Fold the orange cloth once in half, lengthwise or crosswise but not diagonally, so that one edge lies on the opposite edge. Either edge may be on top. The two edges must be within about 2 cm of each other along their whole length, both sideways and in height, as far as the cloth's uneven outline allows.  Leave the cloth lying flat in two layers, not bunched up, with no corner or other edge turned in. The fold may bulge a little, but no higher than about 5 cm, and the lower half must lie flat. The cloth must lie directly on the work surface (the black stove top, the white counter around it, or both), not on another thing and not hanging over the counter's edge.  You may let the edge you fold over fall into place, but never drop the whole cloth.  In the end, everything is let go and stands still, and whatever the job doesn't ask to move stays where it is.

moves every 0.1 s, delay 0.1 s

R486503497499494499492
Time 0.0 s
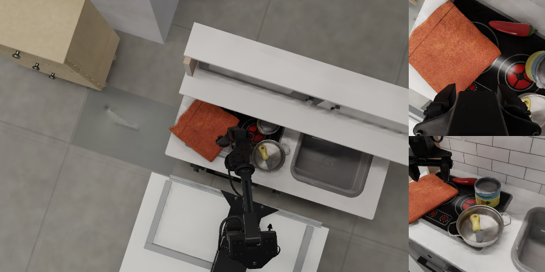C586 R520832269490598517402493480056

R472503496499486496492
R475502497499487497500
R474506497499485496491
R470508497499483495492
R478507498499488497500
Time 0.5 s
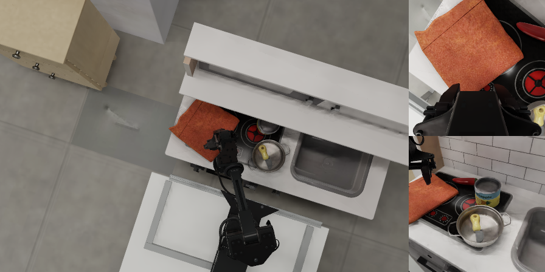C586 R510834266490599512406495465043

R478508498499487497500
R474510498499484496500
R471514498498480495500
R472516498498479495500
R478517499498480495500
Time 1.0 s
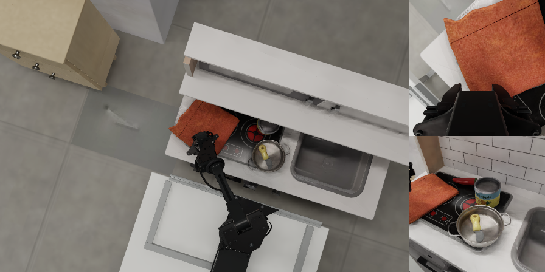C586 R498840264493600504416496445042

R483516500499481496500
R489510502501487497500
R494509502501489498500
R495509503500488498500
R496510503500489498500
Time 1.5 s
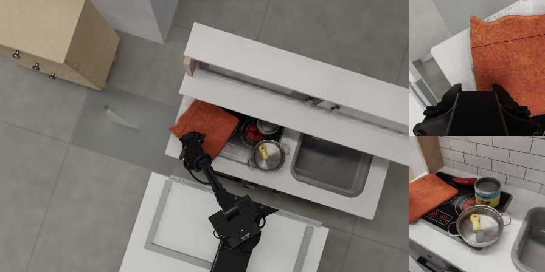C586 R493847262498600499431497428042

R496508504501490498500
R497506504501493499500
R497506504502496499500
R498506504502497499500
R498506504502497500500
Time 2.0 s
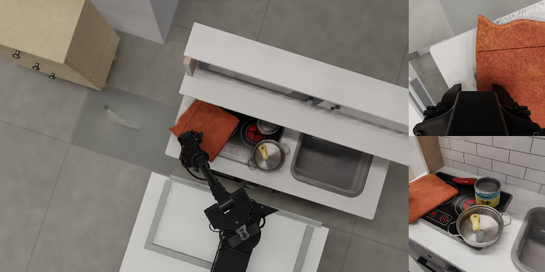C586 R492851262500600497437497423042

R498503504502497500500
R498502503
R499502503
R499502503
R499501503
R499502502
R499502502
R499502503
R499501503
R499502502
R499502502
R499501503
R499501503
R499501503502498500460
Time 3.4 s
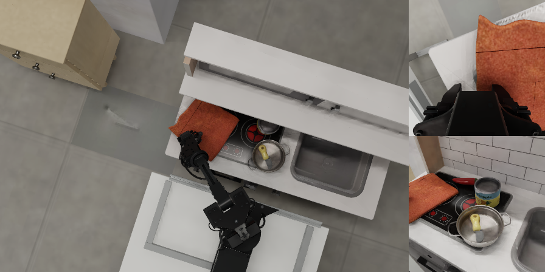C586 R492852263499600498437498422041

R499502503502498499460
R498501502501498499474
R499501502501497499493
R499501502501497499493
R500501502501497499493
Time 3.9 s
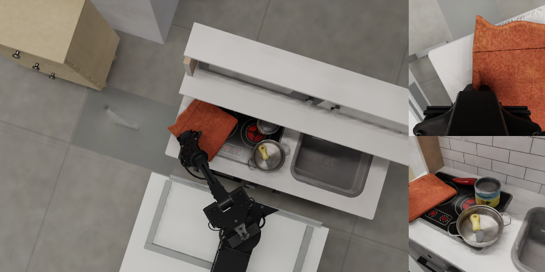C586 R491852263499600499437498422009

R501483498495496504493
R503467494489496508493
R505458492486498511493
R506452497489499512493
R504470502496500507493
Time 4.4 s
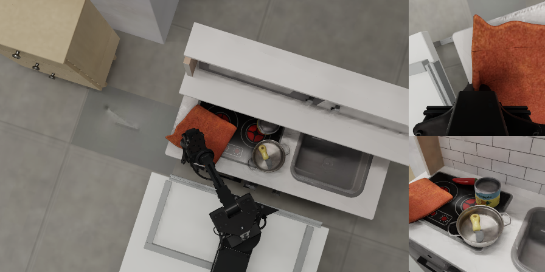C586 R493842258490597478443476421009

R502488505
R501496503
R500497503
R500496503
R500497503
R500497503
R500497503
R500497503
R500497503
R501497502
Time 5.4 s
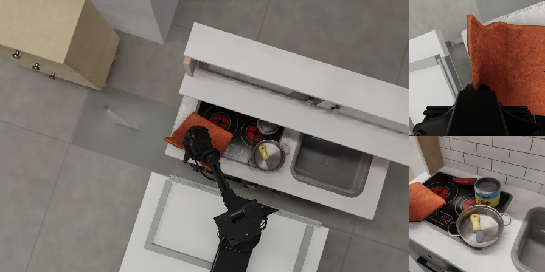C586 R493838258486596476443472423009

R500497502
R500498502
hold
hold
hold
R503490505496500503493
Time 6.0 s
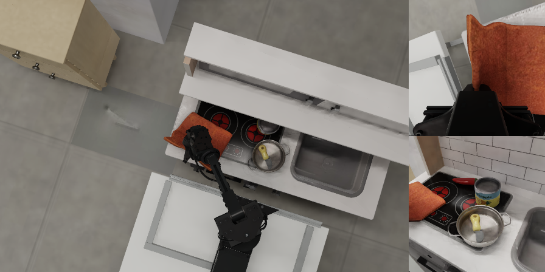C586 R493837258486596477444473422009

R506481508491500507493
R511489517488501509493
R515501522487501509493
R517515523484502509493
R517522522482502510493
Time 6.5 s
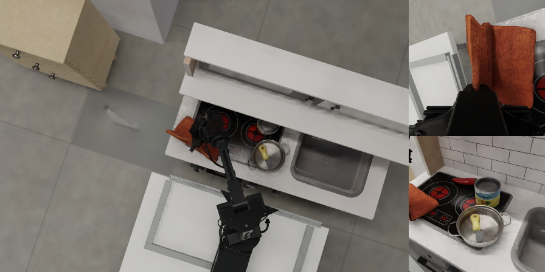C586 R497831265473588462451453427009

R517523520484502508493
R515522518488502506493
R510515512492501504493
R507513509495501502493
R506511508497500501493
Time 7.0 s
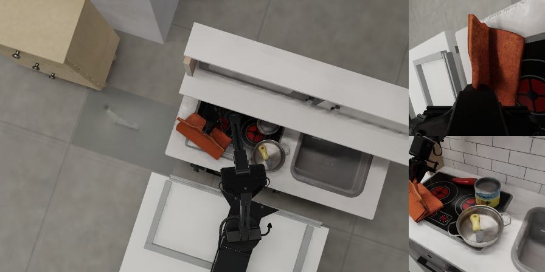C586 R504839274463576446456435439009

R505510508
R505509506498501501493
R503507503
R503506502
R503507502
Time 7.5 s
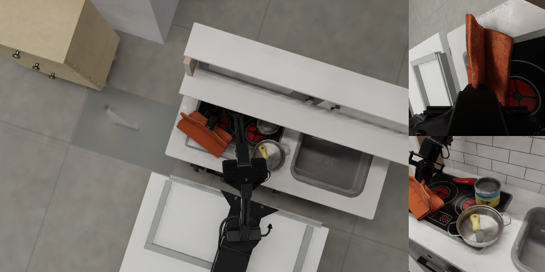C586 R506842277461574446456433440009

R503508503
R503508503
R503507503
R502505500
R501504499
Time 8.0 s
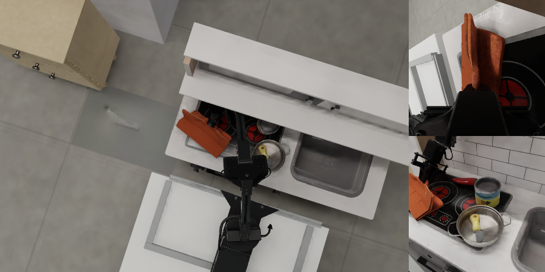C586 R507844279460574446457433440009

R501503499
R500503498
R501503498
R501503499
R501503499
R500503498
R500503498
R501503499
R501503499
R501503498
R501503498
R502501501499499499514
R503500503500499499514
R502497502500500499511
R502494500
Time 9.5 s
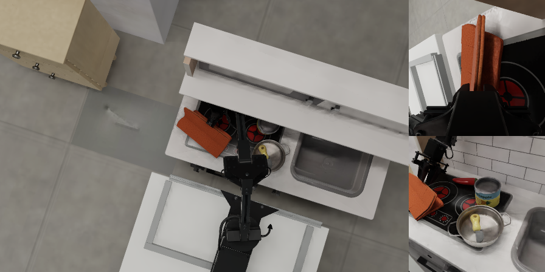C586 R507843280460574446457433439021

R497493493498500500500
R492494487
R486495478505500496500
R481495472511499492500
R481495476509498492500
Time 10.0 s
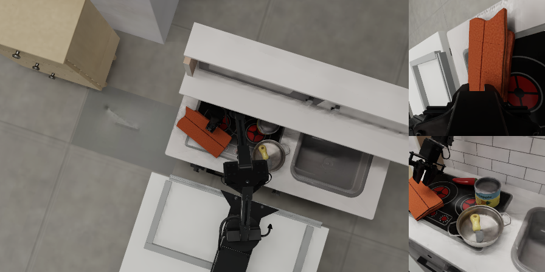C586 R505841275461577449455436438022

R480492476509498493535
R481491473510499492535
R481489472509498493521
R485492480507497495500
R486481478510498492500
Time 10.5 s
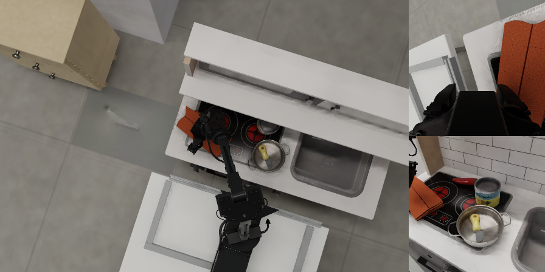C586 R496837264470587460449450430056

R483467474514499489500
R485475481511497494500
R492491492505497499500
R500502499
R501503499
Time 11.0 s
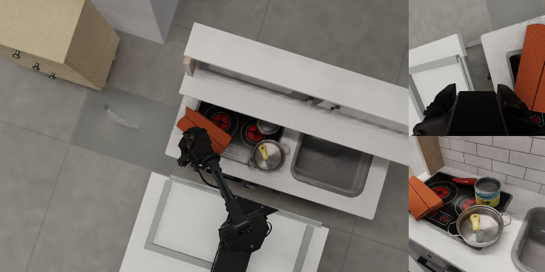C586 R490827256480594474446467423056

R500503499
R501503500
R500503500
R501503500
R501502500
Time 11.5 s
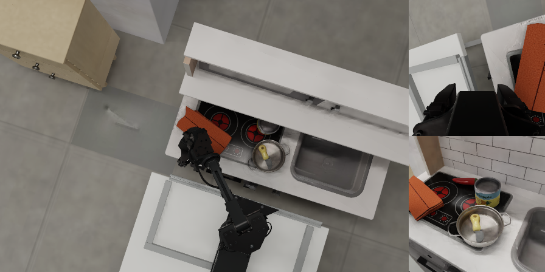C586 R490827255480594473446467423056

R501503500
R500503500
R501503500
R501503499
R500502500
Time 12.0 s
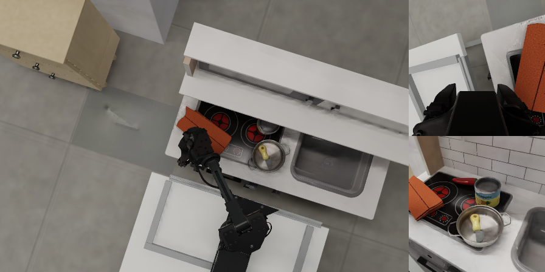C586 R490827255480594473446467423056

R501503500
R501503499
R500502500
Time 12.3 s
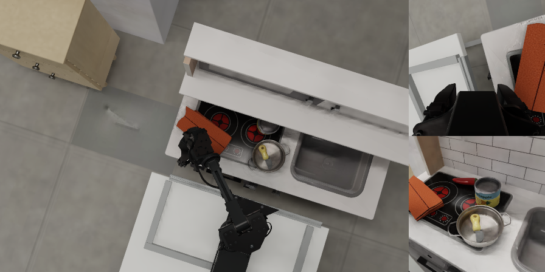C586 R490827255480594473446467423056

R501503500
R501503499
R501502500
R501503500
R500503499
R501503500
done
